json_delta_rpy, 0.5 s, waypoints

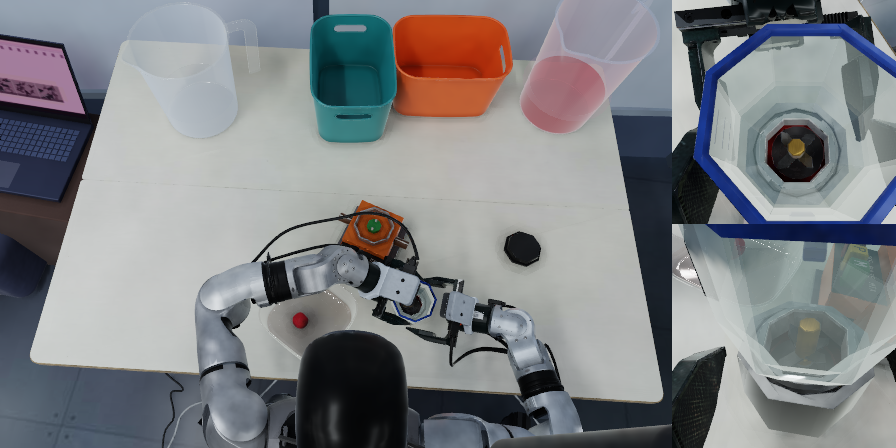R 236 -127 85, 24 90 -37, 96 -19 18, 81. L 232 -112 124, -15 -76 -63, -92 34 -19, 69. Camera -16 21 990, 41 1 -91, 5 -100 1

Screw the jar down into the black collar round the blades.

{"right": {"position": {"x": -4.2, "y": 3.8, "z": 2.0}, "rotation": {"roll": 3.6, "pitch": -1.2, "yaw": -13.9}, "grip": 1.00}, "left": {"position": {"x": -0.1, "y": 2.0, "z": 0.0}, "rotation": {"roll": -3.7, "pitch": 1.6, "yaw": 21.9}, "grip": 0.64}}
